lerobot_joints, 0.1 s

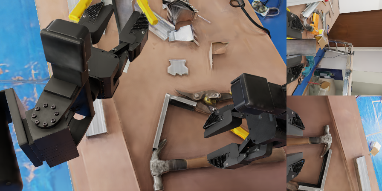R joints -41 -73 19 -151 -91 76 13, 255 -123 105, 8 55 -83, 96 -25 -7, 36. L joints -90 57 -90 -139 92 6 46, 483 -16 272, 81 -57 -17, -58 -82 0, 36. Camera 150 48 678, 39 -12 -91, -29 -96 0
{"right_j1.pos": -40.5, "right_j2.pos": -73.1, "right_j3.pos": 19.1, "right_j4.pos": -150.8, "right_j5.pos": -91.1, "right_j6.pos": 76.2, "right_j7.pos": 13.4, "right_grip.pos": 44, "left_j1.pos": -90.3, "left_j2.pos": 56.7, "left_j3.pos": -89.9, "left_j4.pos": -138.5, "left_j5.pos": 92.3, "left_j6.pos": 6.0, "left_j7.pos": 46.1, "left_grip.pos": 43}

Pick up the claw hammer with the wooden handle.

{"right_j1.pos": -43.0, "right_j2.pos": -71.9, "right_j3.pos": 19.9, "right_j4.pos": -152.2, "right_j5.pos": -92.2, "right_j6.pos": 78.6, "right_j7.pos": 11.9, "right_grip.pos": 43, "left_j1.pos": -90.3, "left_j2.pos": 56.7, "left_j3.pos": -89.9, "left_j4.pos": -138.5, "left_j5.pos": 92.3, "left_j6.pos": 6.0, "left_j7.pos": 46.1, "left_grip.pos": 0}
